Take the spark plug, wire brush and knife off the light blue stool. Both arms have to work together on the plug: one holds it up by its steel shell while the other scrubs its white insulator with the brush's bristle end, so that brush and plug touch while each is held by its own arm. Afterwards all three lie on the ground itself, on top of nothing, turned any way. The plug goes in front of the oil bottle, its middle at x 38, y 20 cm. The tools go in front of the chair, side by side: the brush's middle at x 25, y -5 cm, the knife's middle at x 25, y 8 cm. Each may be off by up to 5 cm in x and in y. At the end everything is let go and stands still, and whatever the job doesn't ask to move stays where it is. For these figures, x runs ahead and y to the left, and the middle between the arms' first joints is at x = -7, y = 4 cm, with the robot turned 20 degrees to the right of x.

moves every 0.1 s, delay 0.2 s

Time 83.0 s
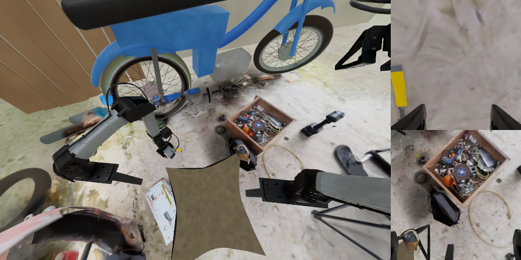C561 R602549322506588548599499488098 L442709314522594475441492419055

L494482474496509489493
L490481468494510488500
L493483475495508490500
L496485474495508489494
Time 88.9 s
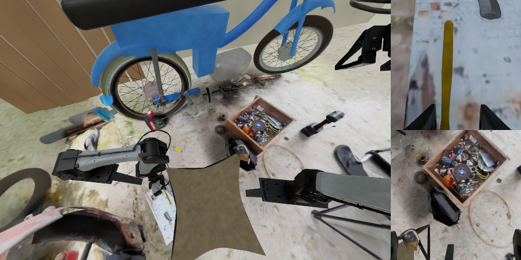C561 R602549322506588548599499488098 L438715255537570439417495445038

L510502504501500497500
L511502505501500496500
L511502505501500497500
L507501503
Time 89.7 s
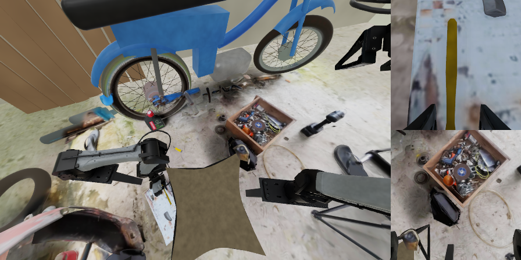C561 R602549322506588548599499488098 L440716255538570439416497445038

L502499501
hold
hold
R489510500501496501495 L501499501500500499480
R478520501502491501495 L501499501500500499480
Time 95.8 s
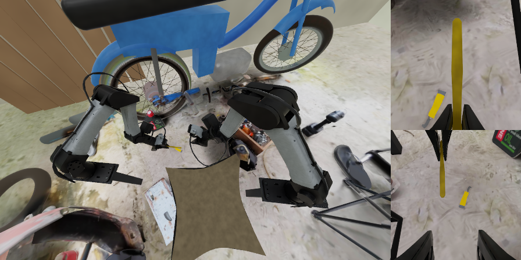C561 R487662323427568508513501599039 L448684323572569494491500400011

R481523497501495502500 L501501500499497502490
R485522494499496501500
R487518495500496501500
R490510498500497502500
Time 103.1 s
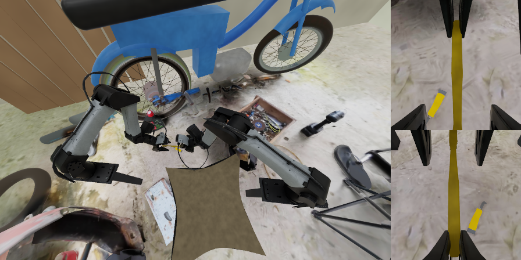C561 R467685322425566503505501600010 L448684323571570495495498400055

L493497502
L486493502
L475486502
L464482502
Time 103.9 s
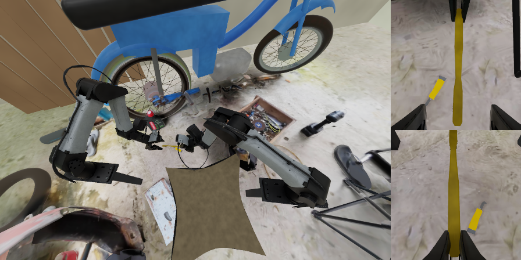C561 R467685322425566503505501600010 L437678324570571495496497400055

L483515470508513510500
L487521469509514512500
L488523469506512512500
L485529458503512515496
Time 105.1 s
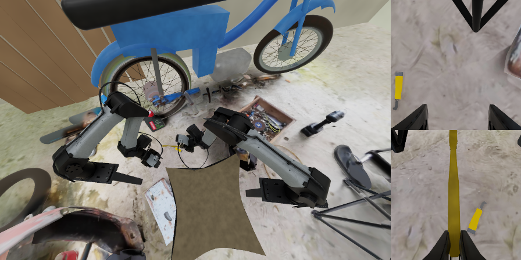C561 R467685322425566503505500600010 L433692296546588488452513413052

L472522462504505518495
L473522464506505517495
L473520467506504516500
L473519468507503516500
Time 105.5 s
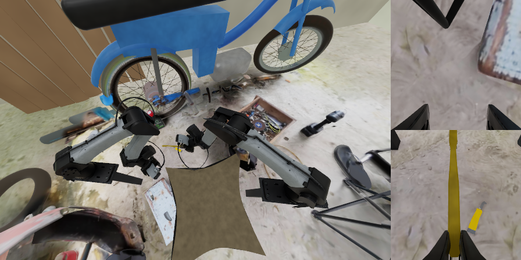C561 R467685322425566503505500600010 L431697282532594486437510423048

L476517470509502515500
L478516471509502514500
L477515473510501513500
L479513474510500511500
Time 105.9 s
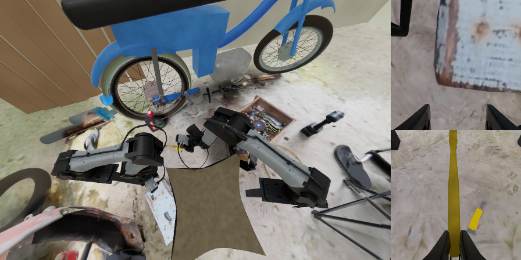C561 R467685322425566503505500600010 L427701268518598487425505434048

L482510472510501510500
L491507485508497505500
L503506486507496501500
L506508486507497500500
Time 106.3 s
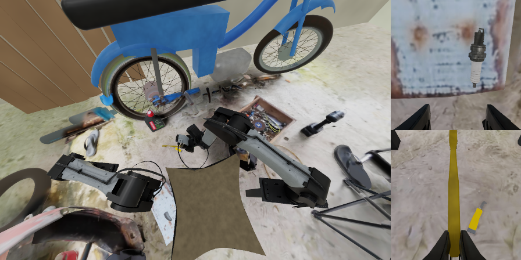C561 R467685322425566503505501600010 L418704257502600493418497443048

L506508482506499500500
L506507484505499500500
L506506489505498500500
L506505494504497499500
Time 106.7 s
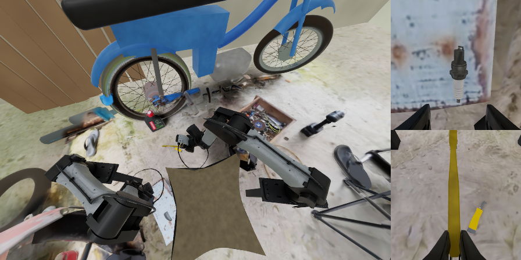C561 R467685322425566503505501600010 L418706251498600497417496444048

L508505496503497497500
L508506498503497497500
L507507499503498498500
L506508499503498498500
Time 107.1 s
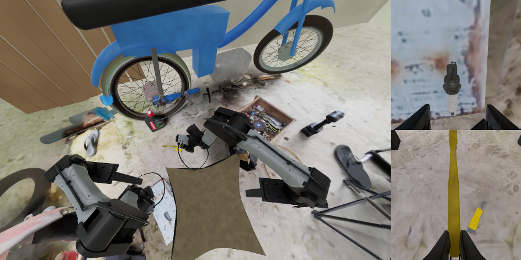C561 R467685322425566503505501600010 L419707247497600497417496444048

L505508500504498498500
L503508502504498499500
L500507505504498499500
L499506507504498499500
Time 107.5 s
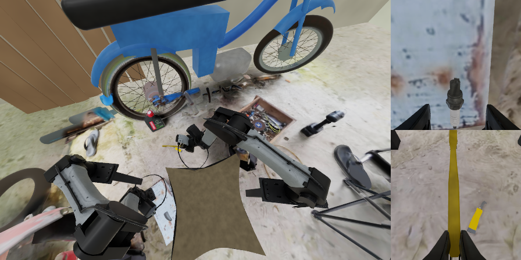C561 R467685322425566503505501600010 L422708245498600497418496443048

L497505509504499499500
L498505509504499499500
L497505509505499499500
L496505509505499500500
L497505508504499500500
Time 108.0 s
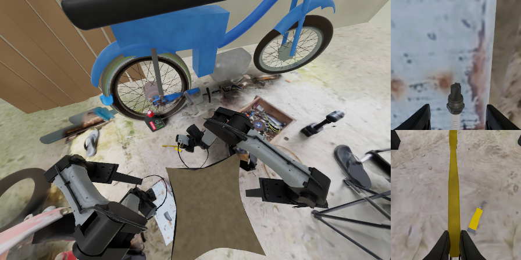C561 R467685322425566503505501600010 L422708244498600497418497443048

L495504507503499500500
L494503506
L496502504
L498500502
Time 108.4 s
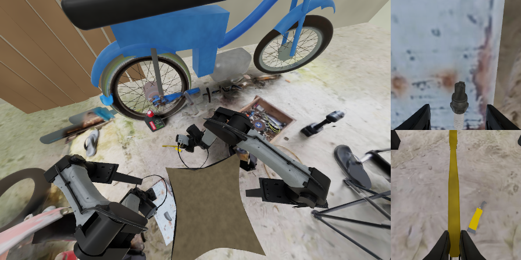C561 R467685322425566503505501600010 L422709246499600500418499442048

hold
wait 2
L497505502
L495509504500501501500
L496509503
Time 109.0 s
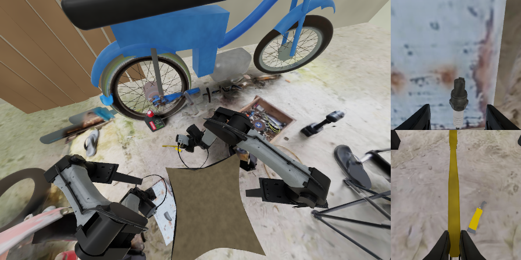C561 R467685322425566503505501600010 L421710247499600501418499442048

L501509500
L506508497498502498500
L506509497498502498500
L504507498
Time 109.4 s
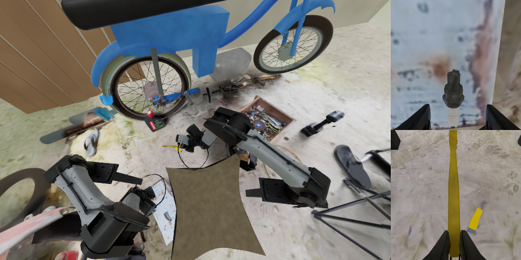C561 R467685322425566503505501600010 L419713248497600502418499442048

L504508497499502499492
L506508496499502499492
L506508496
L505505497
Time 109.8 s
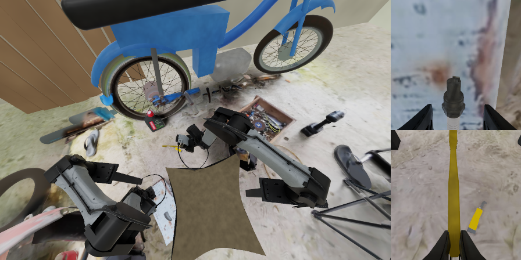C561 R467685322425566503505501600010 L419715248498600501418499442040

L503503498
L502502499
L503502499
L502502499
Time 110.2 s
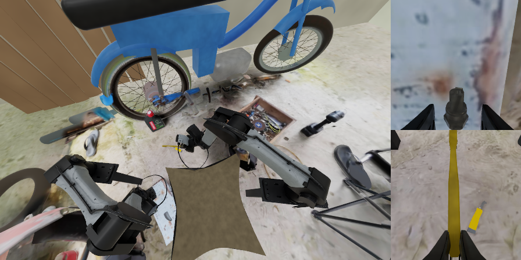C561 R467685322425566503505501600010 L420716248498600501418499442040

L503501498
L502501499
hold
hold
hold
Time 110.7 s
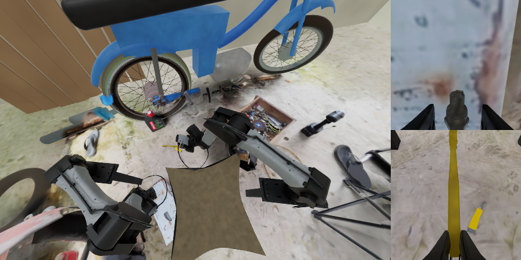C561 R467685322425566503505501600010 L421717247499600501418499443040

hold
L500500500500500500486
L500500500500500500486
L500500500500500500493
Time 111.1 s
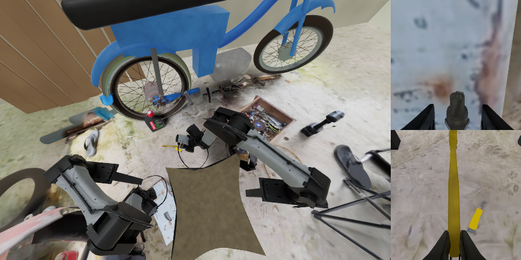C561 R467685322425566503505501600010 L421717247499600501417499444033

hold
hold
hold
L500500500500500500473
L500500500500500500473
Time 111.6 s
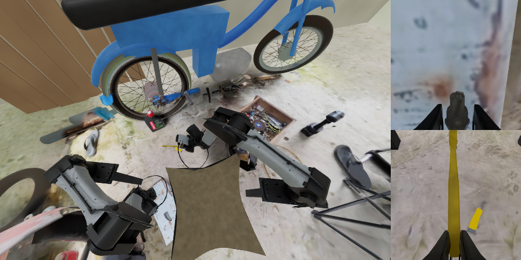C561 R467685322425566503505501600010 L421717247499600501417499444027

L500500500500500500482
L500500500500500500482
L500500500500500500482
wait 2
L502493499
L504486497
L503473502
L502459506
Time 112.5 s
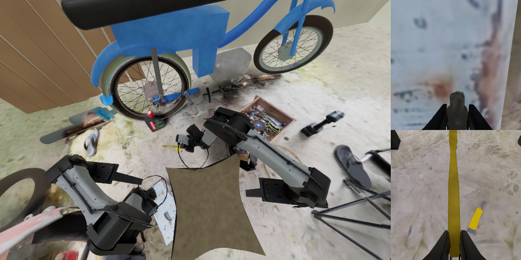C561 R467685322425566503505501600010 L420716247498600501417499444019

L505465504
L507476516499500497490
L508483528500501496490
L504483538501501497490
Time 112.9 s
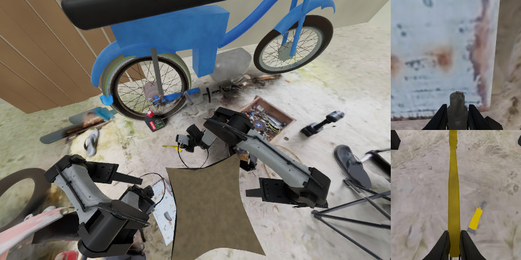C561 R467685322425566503505501600010 L420708250498600501417499444019

R499496507500498500490 L503486541502504497490
R498493515500496500490 L505489541502506496490
R493486523501495502490 L504491543502507497490
R488481527504496506490 L498493532502508499490
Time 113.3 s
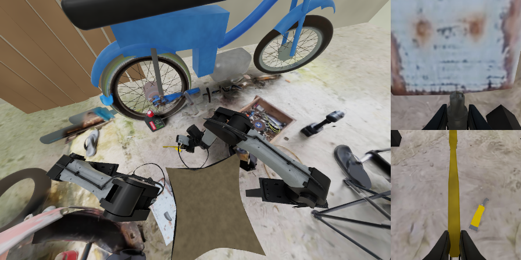C561 R469687321428569499503504600010 L422705263502600501420503440019

R488479532504494506490 L495493531503509500490
R488479534502492505490 L496492534502509499490
R486476541503490506490 L497491541502507499490
R490481533504492507490 L496492530502507500490
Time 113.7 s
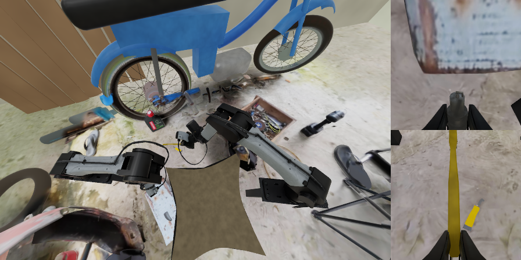C561 R467683329427568496498504600010 L424704275506600503419507442019

R494489524503493506490 L502490527502509498490
R496495517501492503491 L508487531502509497490
R495495519501492503490 L513484539502507495490
R495493519502494505490 L515484529502507495490
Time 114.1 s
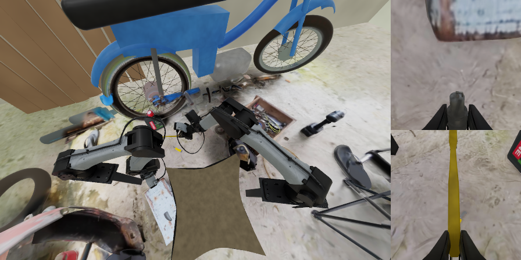C561 R464678339426566492492504600010 L422703286506600505418508444019

R496493514503496505490 L517484527502508494490
R498498506502498503491 L518482529501508494490
R498501501 L522480537502506492490
R499502501 L523482530502506492490
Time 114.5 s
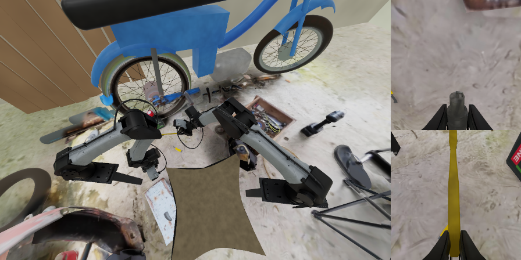C561 R463675343424564490488501599010 L424700296508599507416511447019

R499502501 L527482529502507491490
R498502501 L528479531502507491490
R499500502 L533476538503505489490
R499498502 L530478532504504490490
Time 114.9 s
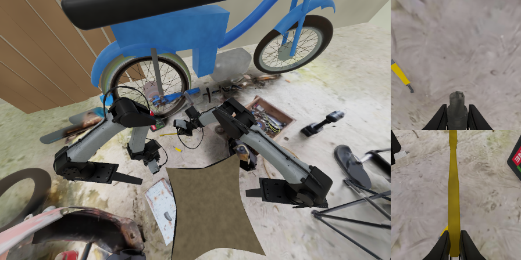C561 R463676343424564489487502599010 L428696305512599508415515450019

R499497503 L529478530503505490490
R499498503 L525479526502505492490
R499498502 L525478529503504491490
L527478529504504490490
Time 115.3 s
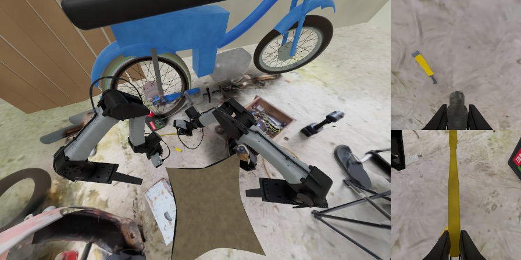C561 R463676343424564489487501599010 L433692313517598509414520453019

L523481523503503491490
L519483518502503493490
L518484516501502494490
L518483517502502493490
